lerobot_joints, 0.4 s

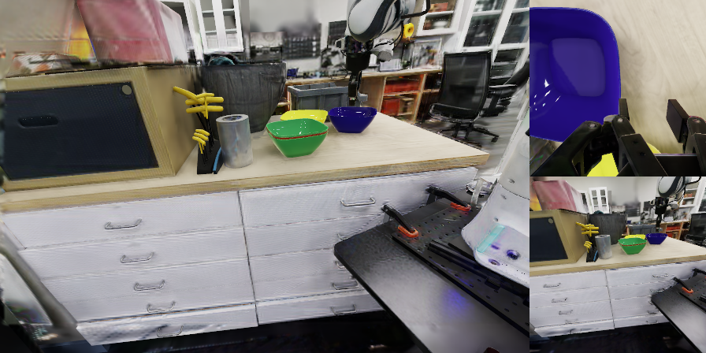R joints -2 -4 -3 -134 -15 139 -34, 538 -73 155, 18 -19 -97, -60 76 -26, 40. Camera -96 573 308, 82 -33 -47, -42 -91 -8
{"j1.pos": -1.6, "j2.pos": -4.2, "j3.pos": -2.9, "j4.pos": -133.7, "j5.pos": -15.4, "j6.pos": 139.3, "j7.pos": -33.6, "grip.pos": 45}

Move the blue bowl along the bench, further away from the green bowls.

{"j1.pos": -2.3, "j2.pos": -0.2, "j3.pos": -3.6, "j4.pos": -130.5, "j5.pos": -17.4, "j6.pos": 141.1, "j7.pos": -36.1, "grip.pos": 45}
